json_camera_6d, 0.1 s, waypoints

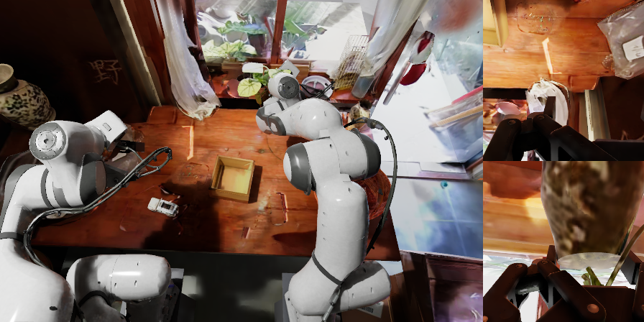R 121 -339 1267, -8 -32 94, -99 12 -5, 70. L -345 -41 883, 2 -2 100, -100 -4 2, 89. Camera 1156, 0 -48 -88
{"right": {"position": [0.121, -0.339, 1.267], "rotation": [0.098, 0.941, 0.324, -0.992, 0.120, -0.049], "gripper": 0.070}, "left": {"position": [-0.345, -0.041, 0.883], "rotation": [-0.040, 0.999, 0.018, -0.999, -0.040, 0.019], "gripper": 0.089}}

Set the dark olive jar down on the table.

{"right": {"position": [0.169, -0.300, 1.258], "rotation": [0.103, 0.931, 0.350, -0.987, 0.138, -0.077], "gripper": 0.030}, "left": {"position": [-0.345, -0.041, 0.883], "rotation": [-0.040, 0.999, 0.018, -0.999, -0.040, 0.019], "gripper": 0.089}}
